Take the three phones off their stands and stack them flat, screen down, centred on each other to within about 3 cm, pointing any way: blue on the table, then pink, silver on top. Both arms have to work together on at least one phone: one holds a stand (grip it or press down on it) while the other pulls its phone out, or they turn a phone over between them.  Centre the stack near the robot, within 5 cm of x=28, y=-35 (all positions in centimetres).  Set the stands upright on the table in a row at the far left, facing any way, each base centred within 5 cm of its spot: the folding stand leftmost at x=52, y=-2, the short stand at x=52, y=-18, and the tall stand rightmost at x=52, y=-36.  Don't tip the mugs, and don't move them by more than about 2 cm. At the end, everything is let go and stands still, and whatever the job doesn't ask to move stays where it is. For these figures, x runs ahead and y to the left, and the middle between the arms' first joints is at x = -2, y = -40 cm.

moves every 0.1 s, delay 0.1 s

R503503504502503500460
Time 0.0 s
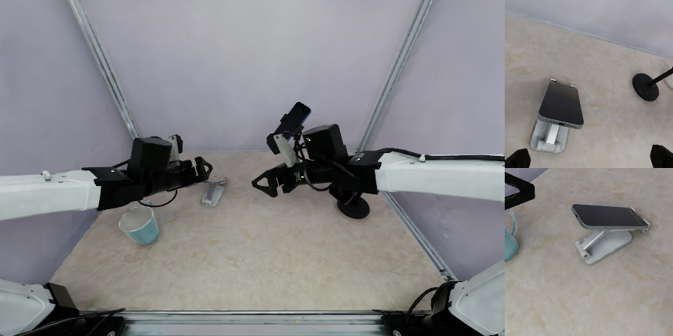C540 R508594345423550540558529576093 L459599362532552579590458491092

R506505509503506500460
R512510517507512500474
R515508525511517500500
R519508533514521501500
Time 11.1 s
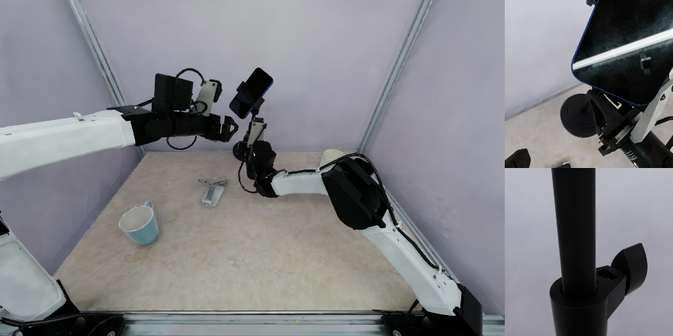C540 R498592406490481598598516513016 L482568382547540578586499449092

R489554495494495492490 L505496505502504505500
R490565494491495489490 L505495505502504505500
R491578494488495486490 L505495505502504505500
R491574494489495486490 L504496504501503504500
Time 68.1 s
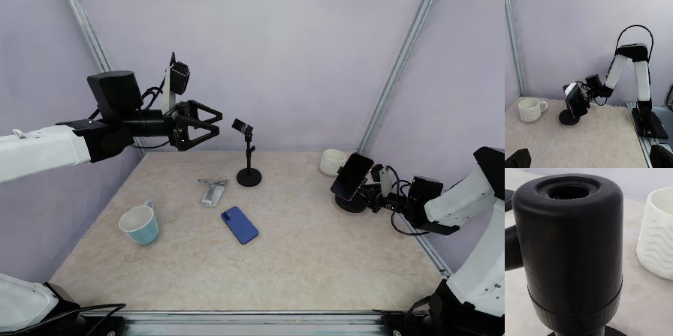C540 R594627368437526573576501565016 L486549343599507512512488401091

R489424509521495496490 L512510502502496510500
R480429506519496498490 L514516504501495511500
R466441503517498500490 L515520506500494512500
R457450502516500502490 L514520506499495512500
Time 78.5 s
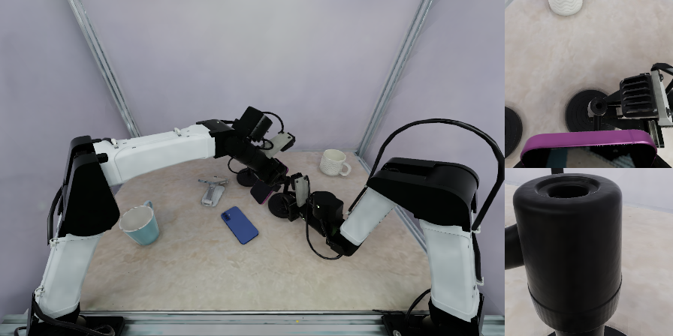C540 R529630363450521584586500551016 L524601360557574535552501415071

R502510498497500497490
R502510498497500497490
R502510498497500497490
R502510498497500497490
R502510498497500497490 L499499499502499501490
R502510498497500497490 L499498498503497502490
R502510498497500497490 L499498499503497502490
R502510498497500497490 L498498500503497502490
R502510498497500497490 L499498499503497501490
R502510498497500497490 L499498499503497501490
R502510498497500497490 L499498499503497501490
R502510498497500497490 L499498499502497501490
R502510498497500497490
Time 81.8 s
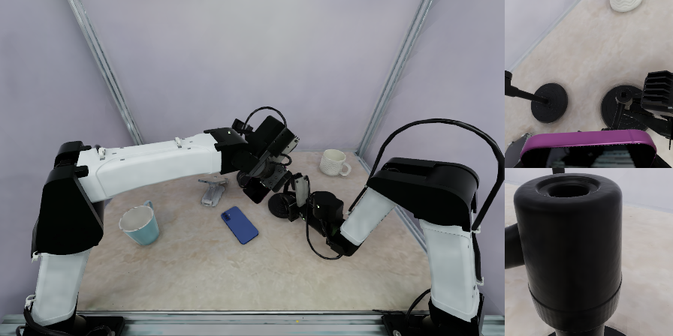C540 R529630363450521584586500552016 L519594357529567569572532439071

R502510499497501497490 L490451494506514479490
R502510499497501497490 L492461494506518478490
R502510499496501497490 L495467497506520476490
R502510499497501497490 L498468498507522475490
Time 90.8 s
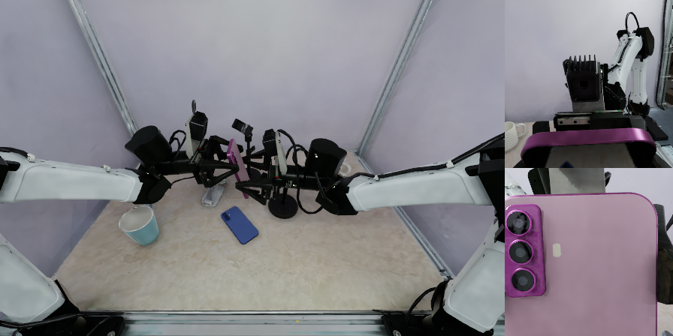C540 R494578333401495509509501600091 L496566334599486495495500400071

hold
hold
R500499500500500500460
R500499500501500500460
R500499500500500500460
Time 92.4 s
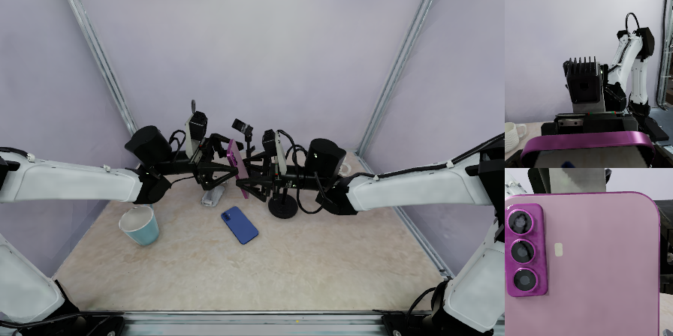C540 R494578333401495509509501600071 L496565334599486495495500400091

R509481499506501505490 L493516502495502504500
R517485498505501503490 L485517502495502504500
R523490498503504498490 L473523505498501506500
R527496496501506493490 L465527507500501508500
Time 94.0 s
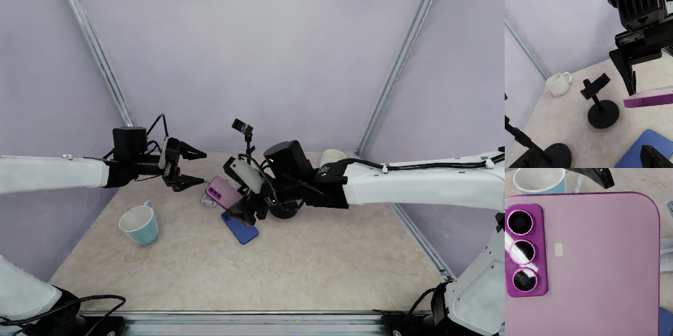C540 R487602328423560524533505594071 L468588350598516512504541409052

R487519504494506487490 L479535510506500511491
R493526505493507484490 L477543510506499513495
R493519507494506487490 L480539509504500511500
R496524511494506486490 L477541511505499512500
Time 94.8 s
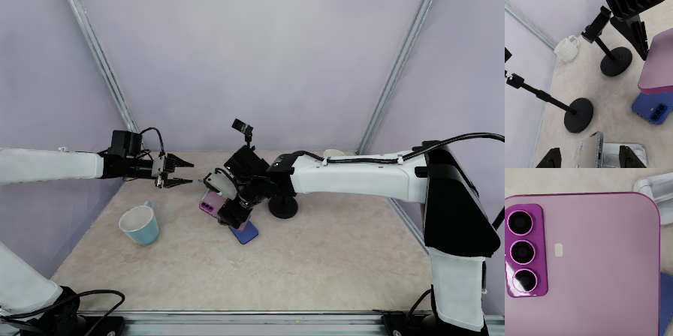C540 R482618332447582522540502592071 L456601358592531525499563422044

R514526519493508485490 L479534511508500510500
R517530521494508486490 L476536513509499510500
R521530520494508487490 L477535512509499510500
R519525517495507490490 L480533510508500508500
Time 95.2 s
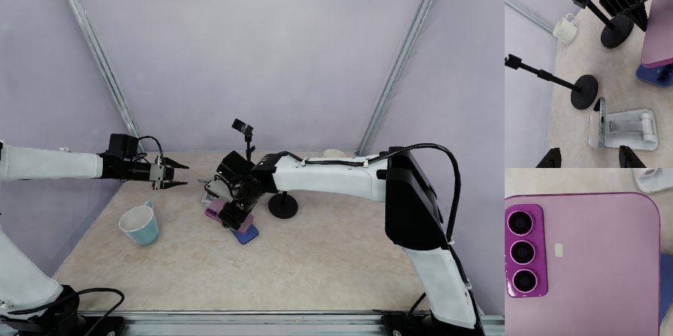C540 R485629337464591518545500590071 L448608364586538534493575434044

R514522512497505493490 L487531508506501507500
R509518507498504497490 L493530505504501505500
R505515505499503499490 L497529502501502504500
R504513505 L498527500499501502500
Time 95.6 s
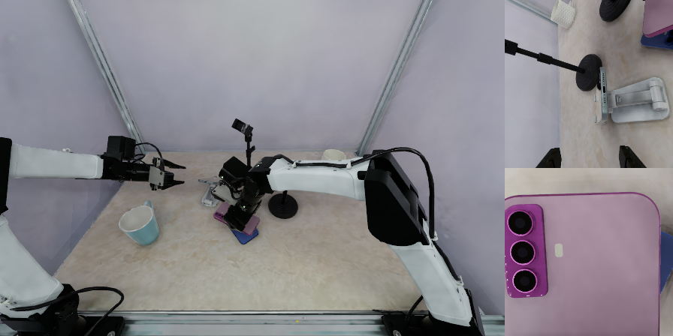C540 R488635339471594517547499588071 L444611369583539540489581443044

R503516503 L501526498497502501500
R504518503 L504525496495502499500
R504518503 L506524495494502499500
R504518503498502500490 L508524494493502499500
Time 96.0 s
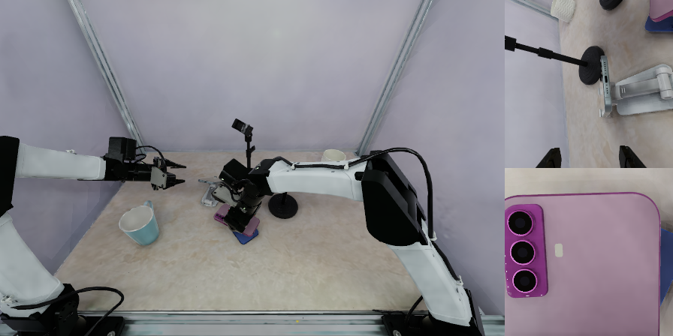C540 R488638339471594517547499588071 L444613371582539543487584448044

R504517503 L508524493492502498500
R504516503 L510524492491503498500
R504512503 L509524490490503498500
R504510503 L508524489489503498500
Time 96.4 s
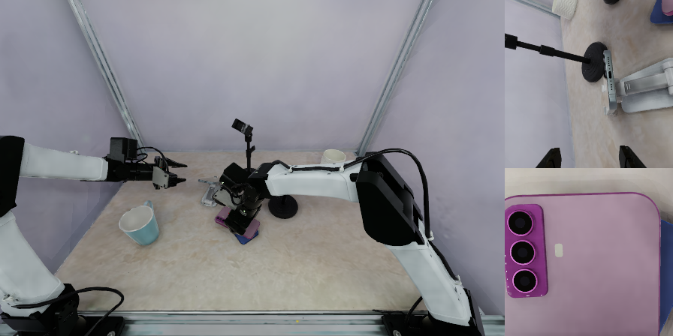C540 R489640339472595516547499588071 L444613373581538544487586450044

R503508503 L506522488489502498500
R504508503 L506522488489502498500
R504508503 L506522488489503498500
R504508503 L506522488489503497500
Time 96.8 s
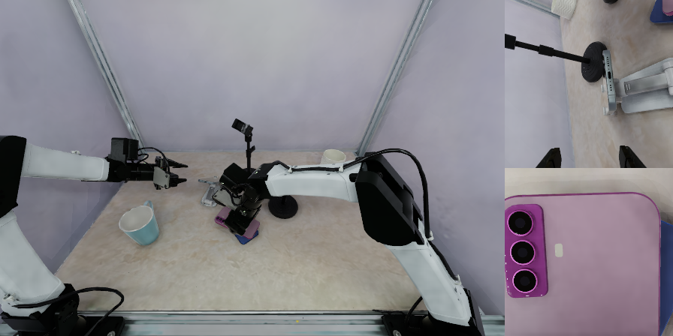C540 R488641339472595517547499588071 L445614373581538545487586450044

R504507502 L505520488490503498500
R502504502 L504515489491502498500
L504505491495502498500
R498499499 L503499495498502498500
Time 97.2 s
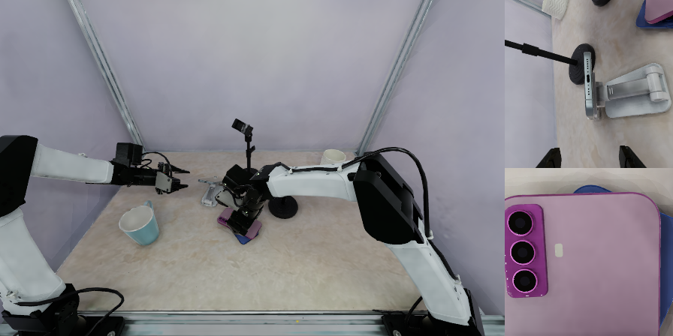C540 R490643340472595517548499588071 L446620371581542541487581443044

R498499498 L502498497
R499499498 L501498498
R499500498 L500498500
hold
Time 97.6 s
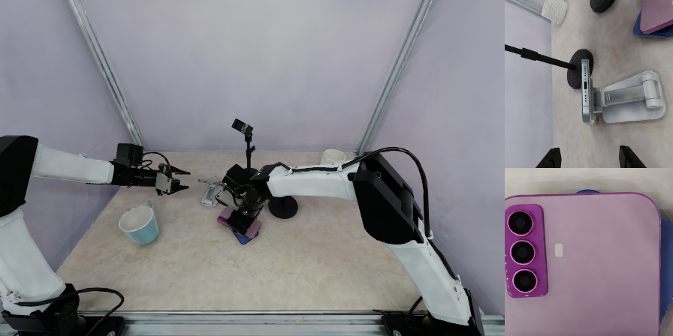C540 R490643340472594517549499587071 L446619370583541539487581443044

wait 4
R501502500 L505502503
R501504500 L510504505
R501504500500500499522 L518507509
R500504500500500499522 L524511513
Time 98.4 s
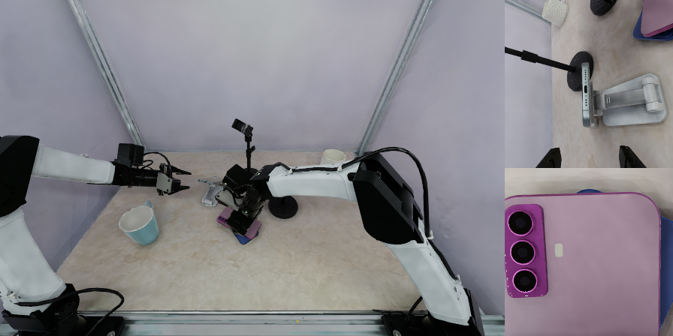C540 R490643340472595517549499587071 L448620370583540538487581442044

R500503500500500499520 L525512517
R501503500 L524509522502497501500
R501503500 L520504525504496501500
R501503500 L518500527506496501500
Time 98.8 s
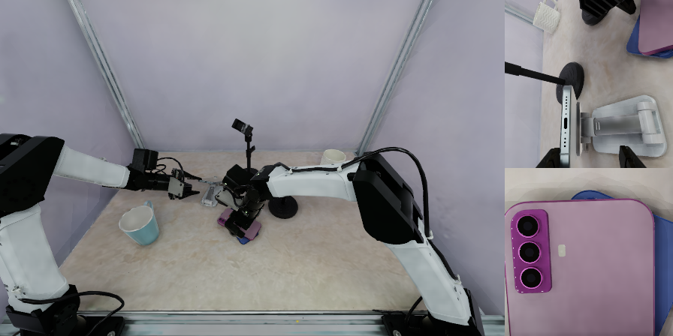C540 R490643340472594517549499587091 L456625369585541533486578439044

R501496500 L511497522506495502500
R501488500 L505495519506495502500
R501480501 L500492518506495502500
R501475501 L499492517506496501500
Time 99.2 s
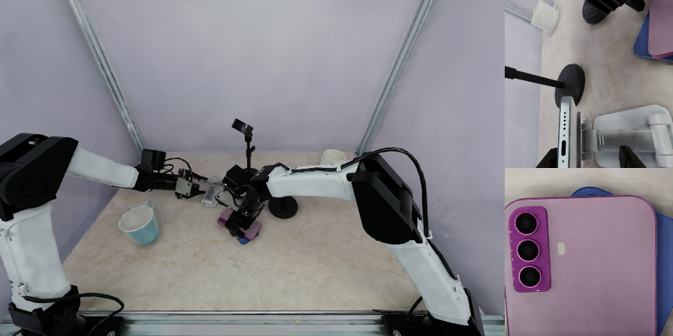C540 R490643340472595516549499587091 L460627371584542534486578439044

R502474500 L499492516506496501500
R503476499 L499492516505497501500
R503479499 L499493514505497501500
R503478499 L499496510503498501500
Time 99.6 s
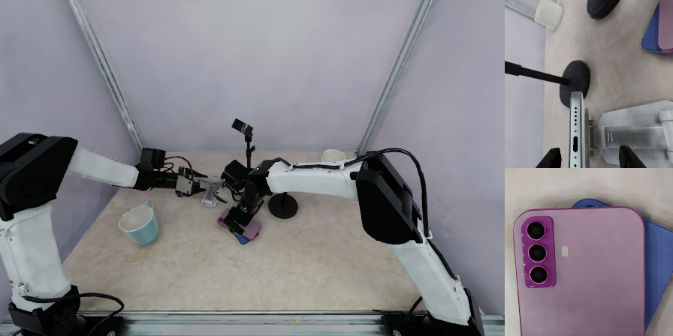C540 R489639340473595516549500587091 L460625375584541537487580442044

R502478500 L499501504
R502476500 L499503500
R501474501
R501475500
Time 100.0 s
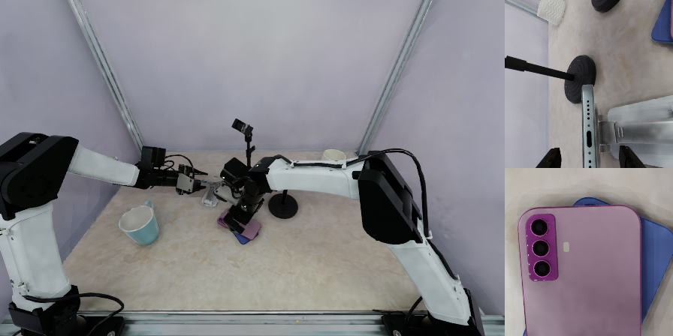C540 R490637340473595515549500587091 L460625376583541539487581443044

R502479500
R502481500
R502481500
R501481500
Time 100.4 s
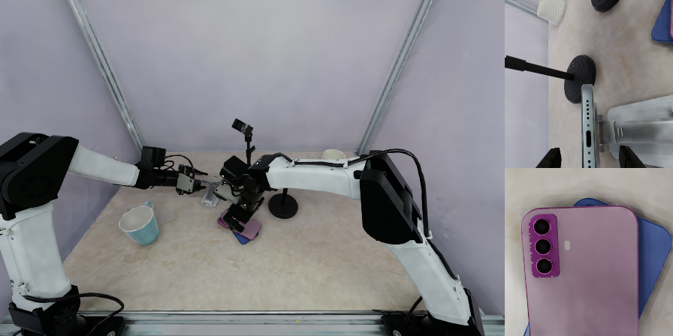C540 R490636340474595515549500587091 L460625376583541539487581443044

R500481501
R501481501
R500482501502500502500
R500484501502500502500
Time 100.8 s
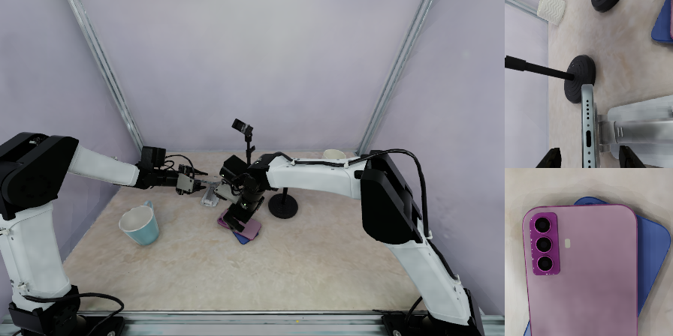C540 R490635340474596515549500587091 L460625376583541539487581443044

R499486501502500502500
R499490501
R499496501
hold
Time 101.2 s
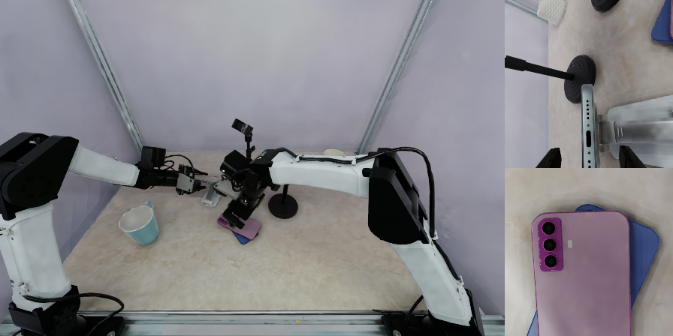C540 R490631340472595516549499587091 L460625376583541539487581443044

R500503500
R500503500
R500503500
R500503500
R500503500
R500503500
R500503500
R500503500
R500503500
R500503500
R500503500
R500503500
R500503500
R498501499502501502500 L500500499500500500460
R496499499504502504500 L500500499500500500460
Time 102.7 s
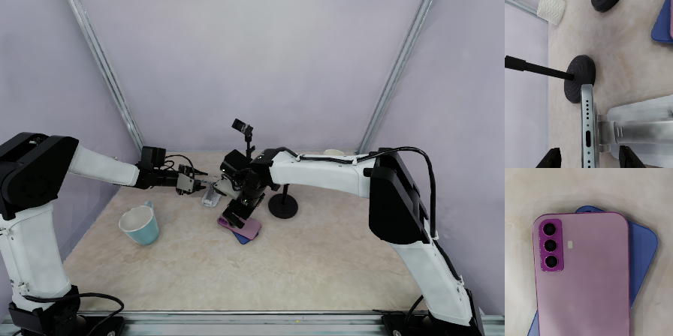C540 R490631340472595516549499587091 L460625376583541539487581442036

R491496498507505508500 L500499500500500500473
R488489496510506512500 L500499500500500500493
R481475498515507517500 L500500499500500500493
R475466502518508521500 L500500499500500500493
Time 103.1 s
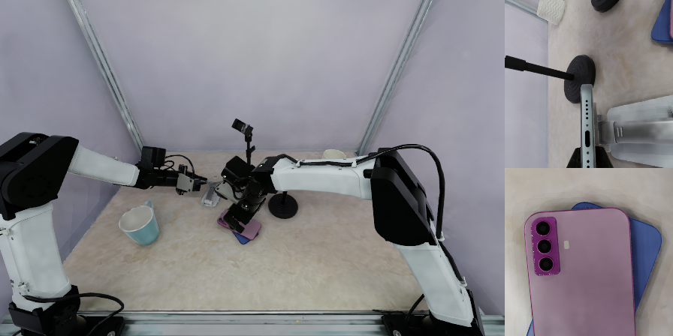C540 R490634339470593521552497585091 L460625376583541539487581442008

R473460508520509524500 L501485498503501499493
R474460513520510525500 L501471497506502497493
R476460516519511525500 L501458495506502497493
R477457519519511525500 L500446494506502497493
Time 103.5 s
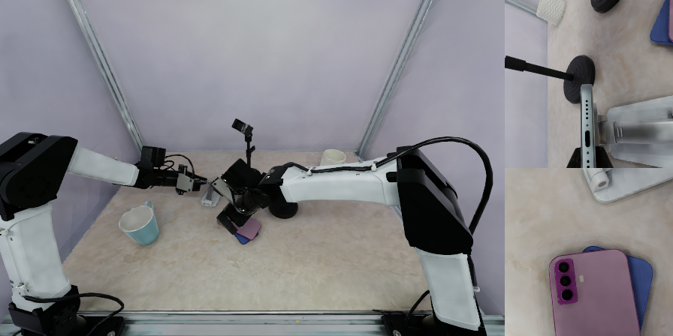C540 R483626340455580540560493580091 L460624375583542538487580442008

R477454521519510526500 L500436496505501497493
R478452522519510526500 L500433498504501496493
R479452522519510526500 L500435501498498495493
R479453522520510526500 L498438501493496493493
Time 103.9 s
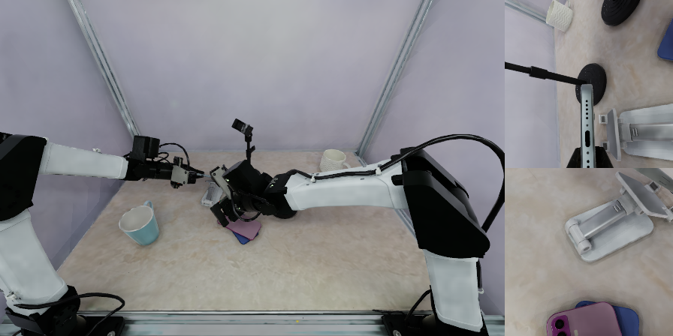C540 R478619345446565554567494574091 L459613373583541538487580442008

R479458519519511525500 L497445499486493491493
R479464517519511525500 L495450497482491490493
R480477515516510521500 L494455497479490490493
R481493514514509517500 L494458498478490490493
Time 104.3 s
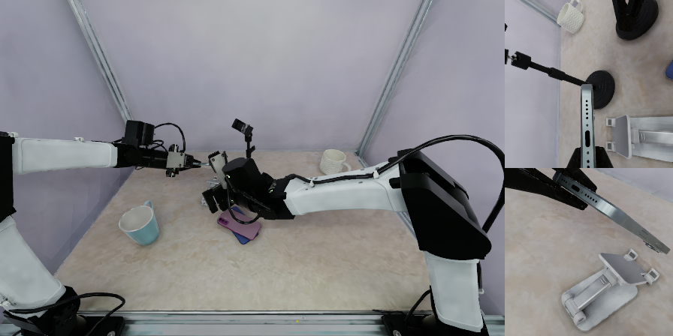C540 R471604352439537570575498566091 L459601372582543537497568427008

R483508515509507510500 L496462499478490491493
R484509516506505507500 L497465499478490491493
R487500512505503506500 L498469498477490491493
R491490508504501506500 L498472498477489492493
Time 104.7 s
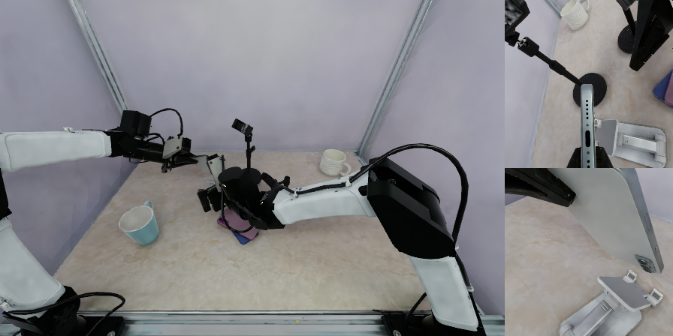C540 R468609355441532575578498562091 L458597371581548535507551414008

R495489505504501505500 L499475499477489492493
R496493504503501503500 L499478500477489493493
R497494504503501503500 L500483502476489493493
R497495503503501503500 L500487503475489494493
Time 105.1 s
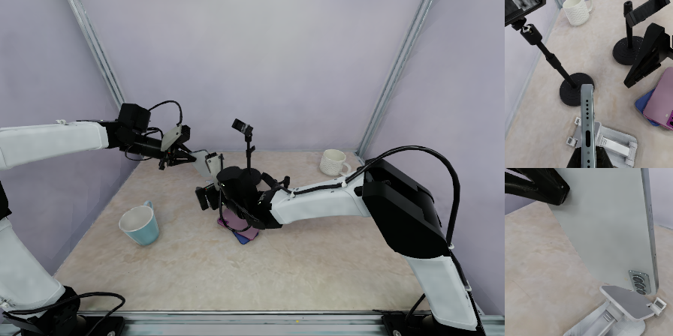C540 R467608356441529575579499562091 L457593370580552531519528406008

R497497503502501502500 L501493504474489494493
R498501502 L501499503473488494493
R499504501 L501500502473488494493
R500504500 L501499503474488494493
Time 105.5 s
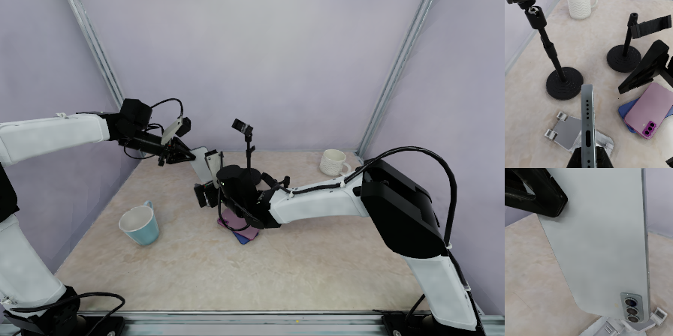C540 R466606357441526577579500561091 L457593370579556526530503405008

R500503499 L501498504474488494493
L501499505474488494493
L500500503474487494493
L500501503474487494493
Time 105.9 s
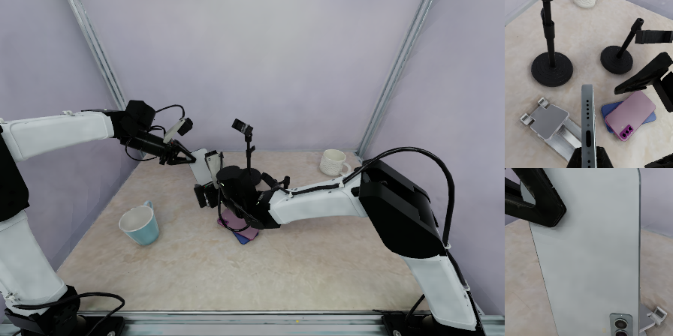C540 R466606357441526577579500561091 L457595370577560520541477412008

L499499503475487494493
L498498504476487494493
L498497505480489495493
L498496504483491495493
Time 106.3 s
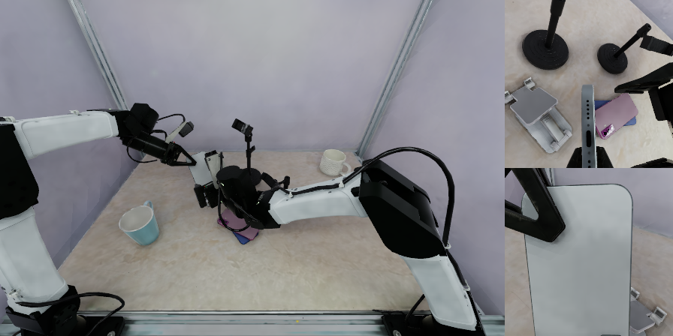C540 R466606357441526577579500561091 L456599369576563514552454428008

L500494504490494495493
L501492505494497496493
L501491505498499496493
L501491505500500496493
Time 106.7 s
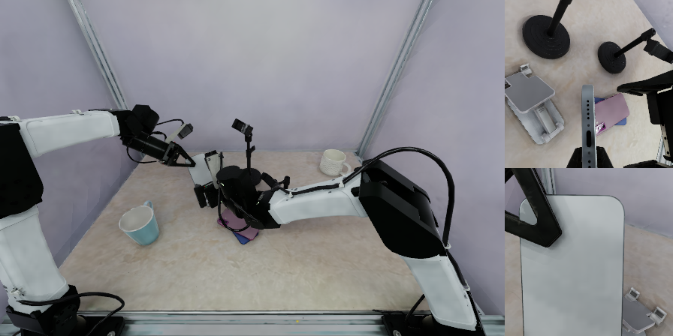C540 R466606357441526577579500561091 L455600369576564512555448435008

L501491506501500496493
L501491506501500496493
L502491506501500496493
L502493504501500497493
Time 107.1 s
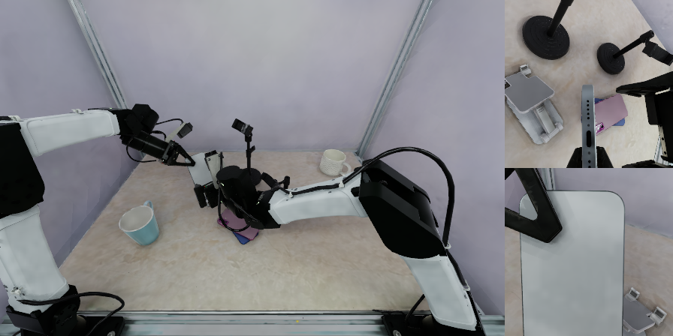C540 R466606357441526577579500561091 L455599370576563512555447436008

L502496501
L501499501
hold
hold
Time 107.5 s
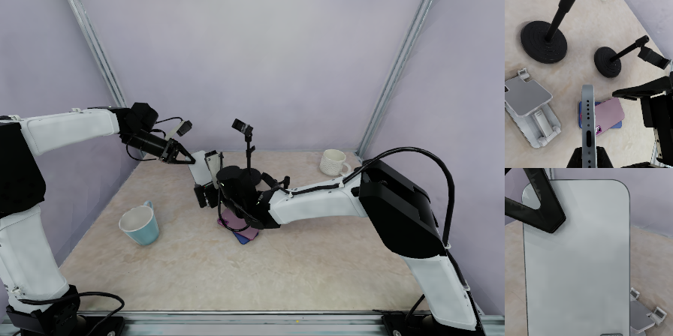C540 R466606357441526577579500561091 L456597370578562512554445436008

hold
R496503505
R492504511
R487505515
R487504517
R490502516499499501500
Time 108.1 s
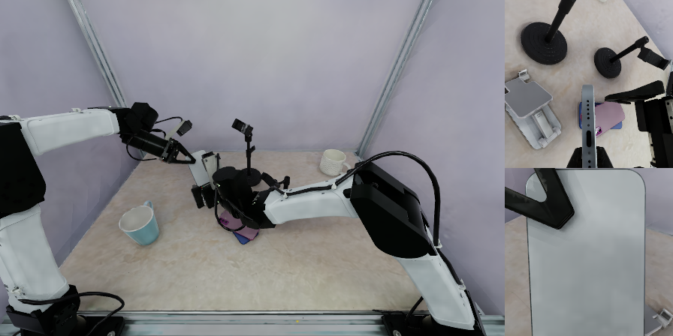C540 R463609358441526577579499561091 L456597371578561513553445435008

R493500514
R494498513
R496497514
R496498514
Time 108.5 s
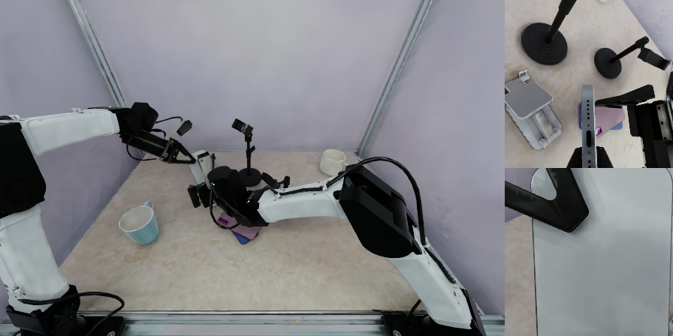C540 R460610360441527576579499562091 L456597371578561513553446435008

R495499514
R496500513 L501500498
R498500512 L502500497
R501500510 L502500496
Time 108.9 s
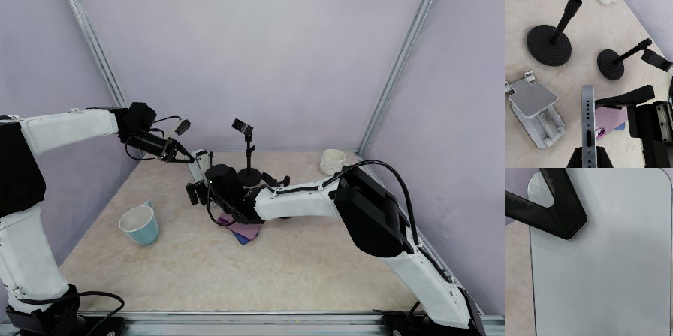C540 R458610362441526576579500561091 L454597372578561514554446436008

R502500509 L503500496
R502500509 L503500496
R502500510 L503500496
R502500509 L503499496
R502499508 L503499496
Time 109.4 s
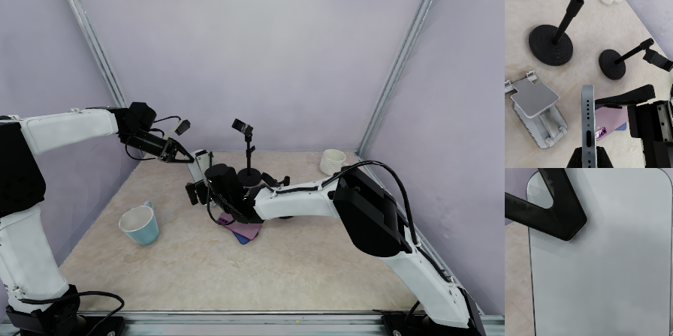C540 R458610363440527575578500562091 L454598373577562515555447436008

R502500505 L503499495
R502500503 L503499494
R502500503 L503499494498501499493
R502500503 L503499494
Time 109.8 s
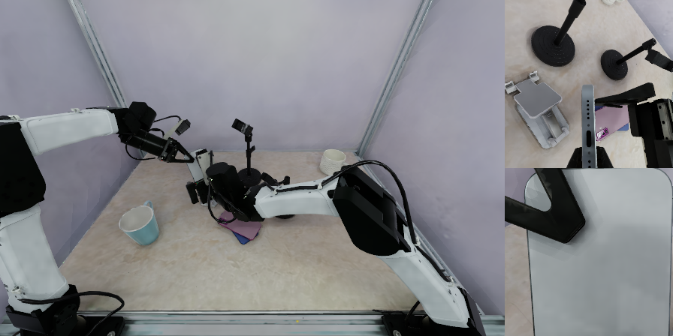C540 R458610363439527575578500563091 L454598373577562516556448435008

R502500503 L503498495
R505498498 L503498495
R509497493 L503499495
R513495488 L503498495
R516494485 L503499495
R517493483 L501498496
R515492483 L498498498
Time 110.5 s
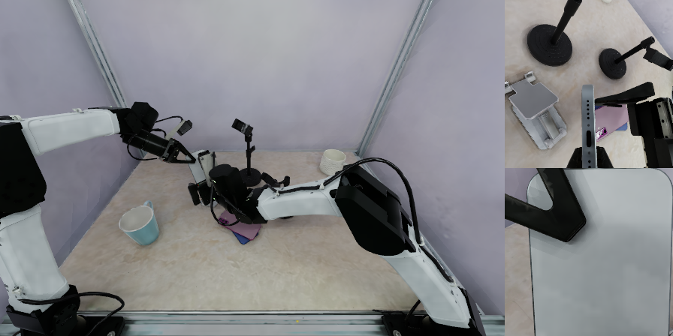C540 R460610362439526575578501563091 L456598371577562514554447435008

R512490485 L494499502
R508480485 L491500511504497502493
R505470484502501504500 L490501513506497503493
R502467487503501505500 L492501512506497503493
